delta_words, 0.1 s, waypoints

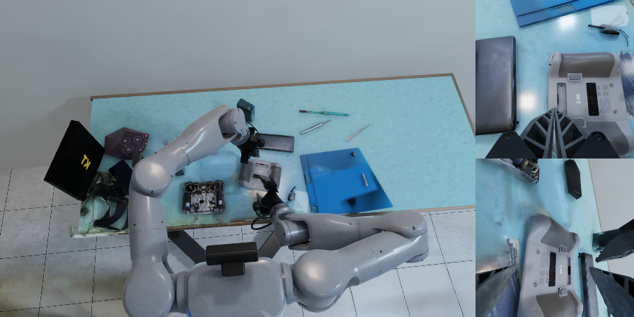R 75 1163 365, -36 53 77, 12 -79 60, 77. L 65 1150 480, 43 90 -9, -21 0 -98, 0. Camera 1219, 0 93 38, 100 1 0

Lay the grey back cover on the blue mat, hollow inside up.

R left 6 down 3 near 3 tipaway 0 open 1 L right 29 down 18 away 16 tipaway 0
